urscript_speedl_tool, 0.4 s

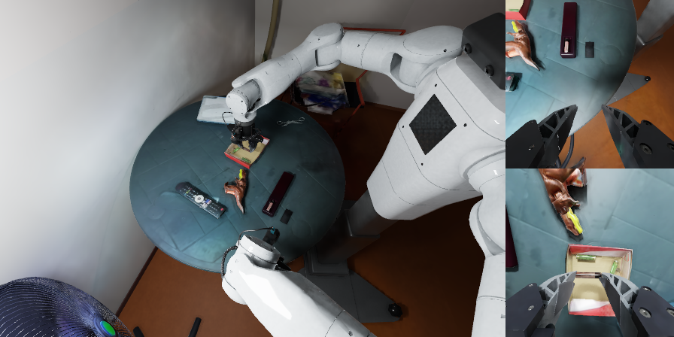R -27 684 577, -1 100 0, -86 -1 50, 44. L 40 669 158, 18 93 33, 87 0 -49, 41. Camera 753, 0 82 57, 100 0 0

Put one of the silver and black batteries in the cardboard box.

speedl(in_tool([-0.008, 0.011, 0.004, 0.02, 0.00, 0.07]), a=5) # right
rq_move(148) # right
speedl(in_tool([0.000, 0.000, 0.000, 0.00, 0.00, 0.00]), a=5) # left
rq_move(125) # left
